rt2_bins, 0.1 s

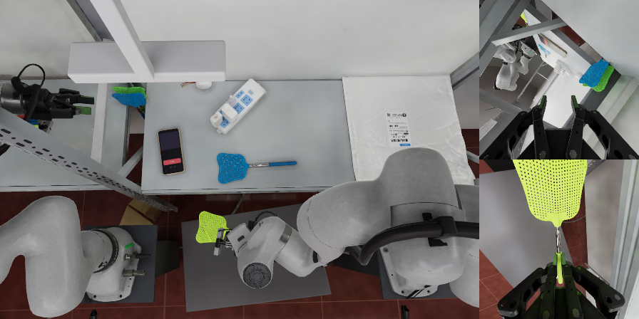R 46 33 213, 31 2 -95, 94 -15 30, 12. L 429 517 443, 0 -96 -29, 79 17 -58, 59. Camera 19 66 1364, 25 0 -97, -2 -100 0

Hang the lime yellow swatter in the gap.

0 131 135 148 129 125 121 255 125 127 130 122 138 129 91
